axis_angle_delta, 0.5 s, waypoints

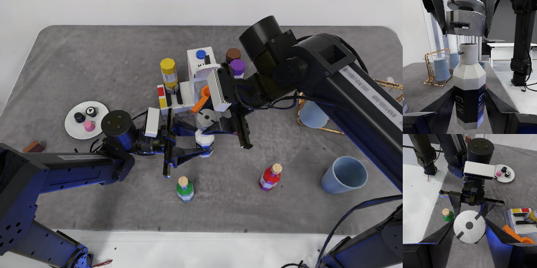R 260 -2 274, -8 71 -70, 99 16 4, 39. L 256 6 188, 1 -100 0, -100 -1 1, 42. Camera -1 -3 726, 46 2 -89, 2 -100 -1

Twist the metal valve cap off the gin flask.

right position: -1.1 -10.2 -1.1; rotation: 0.12 0.05 -0.99 22.3; gripper: 0.0
left position: 8.1 8.4 -2.7; rotation: -0.01 0.00 1.00 31.6; gripper: 0.0
